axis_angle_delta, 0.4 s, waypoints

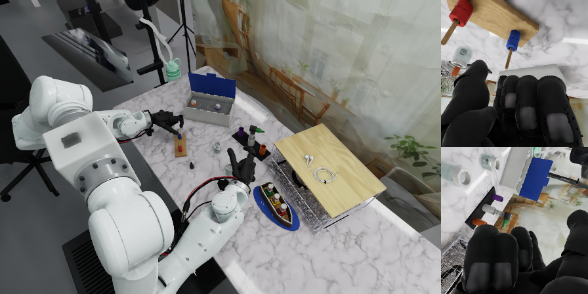R 408 -53 228, 25 95 21, -90 15 41, 57, tips -15 -110 196, 7 -171 202, 11 -119 114, 15 -111 103, 21 -115 96. L 345 294 95, 31 -57 -77, 88 47 1, 29, tips -29 137 201, -21 164 200, -11 118 119, -7 114 105, 2 117 92. Camera 42 -428 964, 37 47 -80, 79 -61 0

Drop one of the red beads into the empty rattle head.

right position: 0.0 0.0 0.0; gripper: 6.0; thumb: 0.0 0.0 0.0; index: 0.0 0.0 0.0; ring: 0.0 0.0 0.0
left position: -2.2 -3.6 0.9; rotation: -0.56 0.80 -0.21 0.6; gripper: 3.2; thumb: 0.1 0.1 0.0; little: 0.0 0.0 0.0
